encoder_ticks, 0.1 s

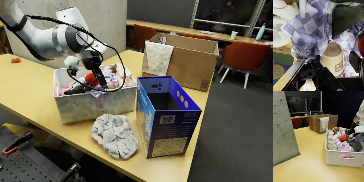R joints 12 26 -8 -117 -24 158 57, 669 36 158, 30 -17 -94, 51 86 1, 56. Camera 174 -438 542, 74 43 -51, 54 -84 7
2180,2347,1962,722,1776,3846,2696,56

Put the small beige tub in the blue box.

2177,2344,1963,718,1778,3841,2692,56
